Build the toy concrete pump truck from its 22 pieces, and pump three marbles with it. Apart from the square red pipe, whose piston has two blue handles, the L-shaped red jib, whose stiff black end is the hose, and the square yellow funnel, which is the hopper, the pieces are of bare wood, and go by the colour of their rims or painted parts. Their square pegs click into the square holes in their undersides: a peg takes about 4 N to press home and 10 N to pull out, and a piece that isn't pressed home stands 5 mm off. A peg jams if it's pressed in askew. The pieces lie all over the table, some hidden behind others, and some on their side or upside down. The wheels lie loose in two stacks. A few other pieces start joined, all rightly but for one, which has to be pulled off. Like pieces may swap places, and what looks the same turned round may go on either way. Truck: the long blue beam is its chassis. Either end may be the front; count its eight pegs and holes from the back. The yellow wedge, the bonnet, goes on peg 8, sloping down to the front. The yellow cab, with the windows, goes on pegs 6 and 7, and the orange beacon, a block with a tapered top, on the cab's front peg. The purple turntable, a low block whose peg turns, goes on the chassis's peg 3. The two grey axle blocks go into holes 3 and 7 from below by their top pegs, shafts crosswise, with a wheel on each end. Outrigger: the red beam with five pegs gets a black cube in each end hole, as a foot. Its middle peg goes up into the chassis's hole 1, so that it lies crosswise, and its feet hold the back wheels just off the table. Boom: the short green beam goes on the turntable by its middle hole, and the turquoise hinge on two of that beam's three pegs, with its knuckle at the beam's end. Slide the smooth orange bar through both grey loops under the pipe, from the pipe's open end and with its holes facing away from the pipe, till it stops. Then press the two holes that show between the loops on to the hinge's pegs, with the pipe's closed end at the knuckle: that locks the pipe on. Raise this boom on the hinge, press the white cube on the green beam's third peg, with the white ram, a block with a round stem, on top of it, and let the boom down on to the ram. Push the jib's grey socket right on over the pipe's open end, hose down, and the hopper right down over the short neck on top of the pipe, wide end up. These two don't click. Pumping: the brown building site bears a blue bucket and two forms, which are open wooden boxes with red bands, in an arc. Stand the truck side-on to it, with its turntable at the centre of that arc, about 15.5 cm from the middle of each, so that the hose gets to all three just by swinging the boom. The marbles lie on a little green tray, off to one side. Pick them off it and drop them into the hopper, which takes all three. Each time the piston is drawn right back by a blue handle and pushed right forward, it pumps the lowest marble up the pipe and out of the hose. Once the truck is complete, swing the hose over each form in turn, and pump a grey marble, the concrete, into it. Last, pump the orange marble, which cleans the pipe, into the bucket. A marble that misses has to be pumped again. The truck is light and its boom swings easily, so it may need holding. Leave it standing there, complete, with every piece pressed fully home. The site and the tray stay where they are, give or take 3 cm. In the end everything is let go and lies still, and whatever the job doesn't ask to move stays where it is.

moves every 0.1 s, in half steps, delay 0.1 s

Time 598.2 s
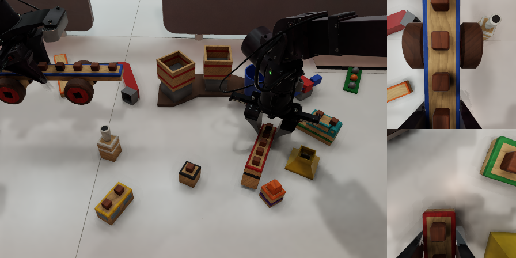C547 R541629366505599510591499459032 L433598375537593500500500400031

R498502501500500500470
R498500501
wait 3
R500474500
R500450500
R482430476504500499490
R465422455507502496490
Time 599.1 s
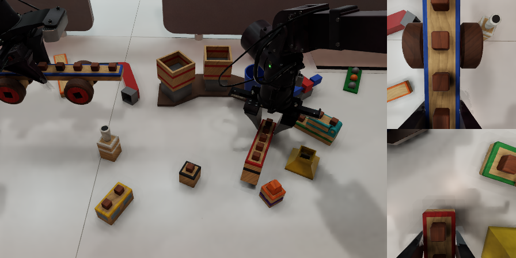C547 R540622365505599511592499460032 L433598375537593500500500400031

R453444444509504495490
R457472442511506494490
R465488448510508493490
R460486452513508494490
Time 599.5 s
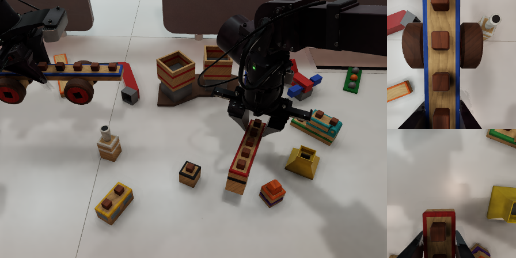C547 R529616354509598516592498461032 L433598375537593500500500400031

R458484453515508495490
R460484452513506496490
R460484454513508494490
R460484454513508494490
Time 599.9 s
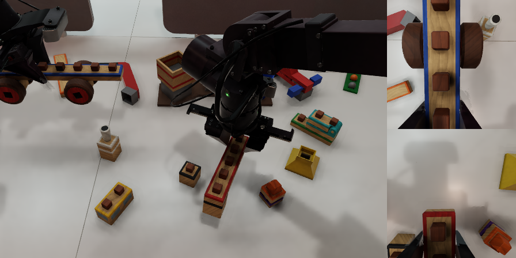C547 R520615344512597523591498460032 L433598375537593500500500400031

R465486456513508494490
R481492474509506495490
R485498486507506496490
R482502491505506496490
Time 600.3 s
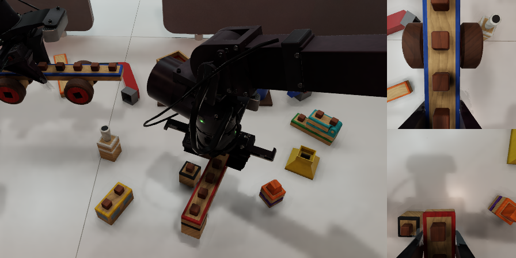C547 R513614337514595528591498458032 L433598375537593500500500400031

R479504488503504497490
R486502490
R492500494
R492498496505504496490
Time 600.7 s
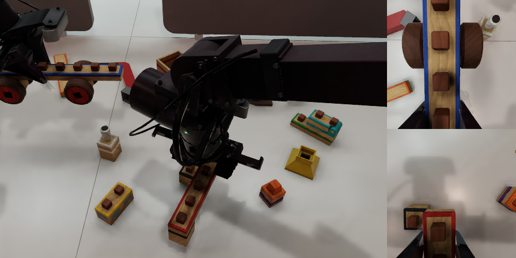C547 R508615335515595528591498458032 L433598375537593500500500400031

R492498496505502496490
R495498497
R495498497
R497498499
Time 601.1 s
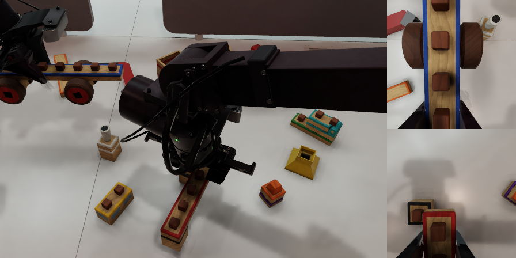C547 R506616333516594529591498458032 L433598375537593500500500400031

hold
R506496505
R506494505
R508494504
R508494504
R508494504
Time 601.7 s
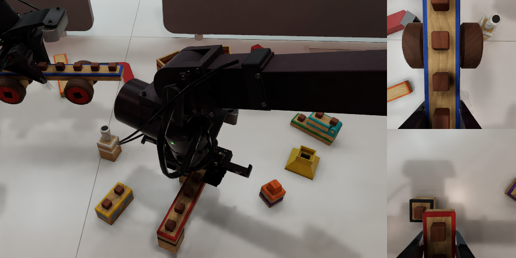C547 R505616333516594529590498457032 L433598375537593500500500400031

R505494503
R503496503
R503496501
R501498502
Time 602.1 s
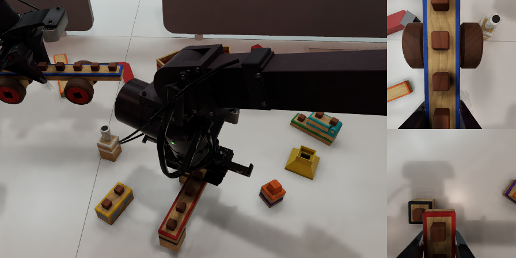C547 R506616333517594530590498457032 L433598375537593500500500400031

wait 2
R492500507501502502490
R483502512
R486506509500502500490
R489512506
R487510506499502498490
